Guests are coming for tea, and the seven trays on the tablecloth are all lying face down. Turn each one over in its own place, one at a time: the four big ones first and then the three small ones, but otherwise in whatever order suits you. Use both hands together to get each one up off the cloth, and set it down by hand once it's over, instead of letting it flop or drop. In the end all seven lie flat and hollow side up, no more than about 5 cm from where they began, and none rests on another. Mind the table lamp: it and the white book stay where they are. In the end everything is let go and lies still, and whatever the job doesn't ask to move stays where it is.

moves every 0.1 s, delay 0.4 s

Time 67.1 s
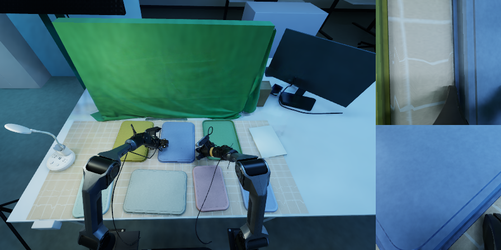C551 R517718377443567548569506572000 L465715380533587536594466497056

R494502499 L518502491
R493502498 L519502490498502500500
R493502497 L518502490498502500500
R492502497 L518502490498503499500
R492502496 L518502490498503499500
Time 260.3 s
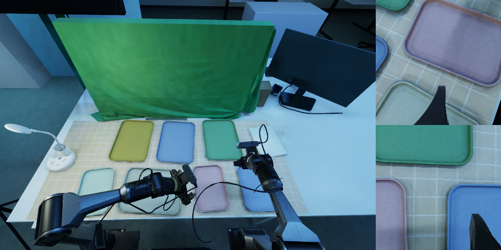C551 R575680338516588546598481502024 L504679308550583527546501411076

done
